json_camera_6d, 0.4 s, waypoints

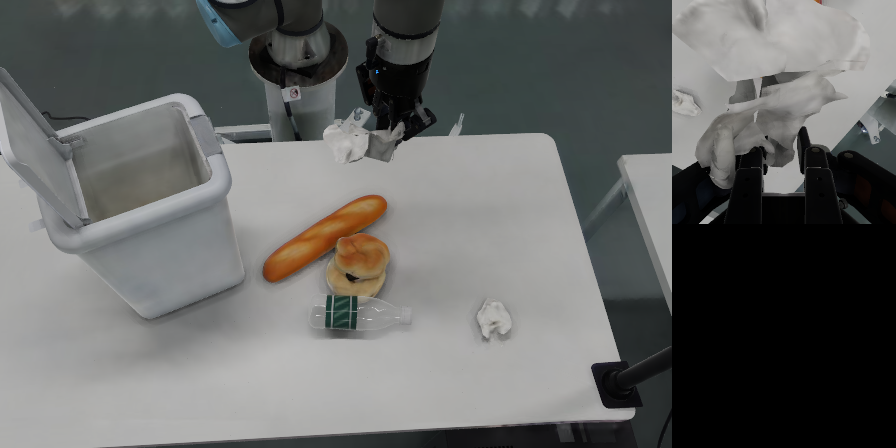R 77 -134 799, -1 48 88, -61 -70 37, 25. Camera 965, 1 -48 -88
{"arm": {"position": [0.077, -0.134, 0.799], "rotation": [-0.795, 0.526, -0.302, -0.606, -0.702, 0.375], "gripper": 0.025}}

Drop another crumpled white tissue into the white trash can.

{"arm": {"position": [-0.046, -0.212, 0.733], "rotation": [-0.663, 0.653, -0.367, -0.748, -0.587, 0.308], "gripper": 0.000}}
